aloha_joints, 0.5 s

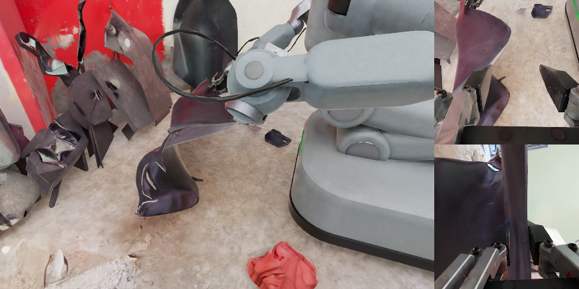R joints -33 35 -41 88 -51 32 29, 427 -39 331, 30 95 -11, 11 8 99, 19. L joints 152 -40 -108 -122 -37 -27 73, 196 301 479, 23 -74 -63, -94 1 -35, 54. Camera 62 915 849, 25 -76 -60, -95 -32 0
[2.644, -0.698, -1.880, -2.137, -0.637, -0.473, 1.282, 0.53, -0.572, 0.617, -0.712, 1.527, -0.889, 0.560, 0.506, 0.19]

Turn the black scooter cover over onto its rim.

[2.624, -0.625, -1.990, -2.135, -0.649, -0.514, 1.385, 0.54, -0.619, 0.572, -0.723, 1.543, -0.932, 0.537, 0.570, 0.00]
